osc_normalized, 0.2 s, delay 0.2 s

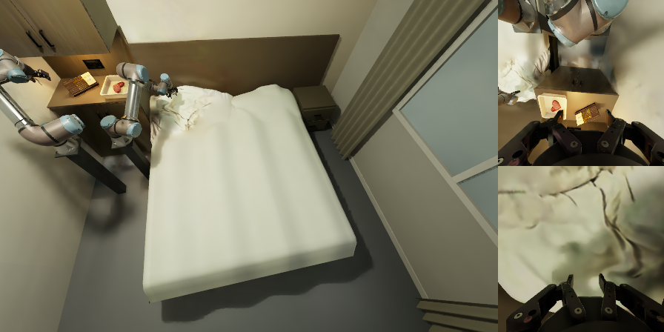R 647 -608 212, 30 -1 -95, -43 89 -15, 58. L 265 136 769, 48 1 -88, -3 100 -1, 87. Camera -1232 -929 1695, 49 -16 -86, -24 -97 5

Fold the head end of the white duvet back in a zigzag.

[0.031, 0.000, -0.075, 0.000, 0.000, 0.000, -0.32, 0.000, 0.000, 0.000, 0.000, 0.000, 0.000, -0.99]
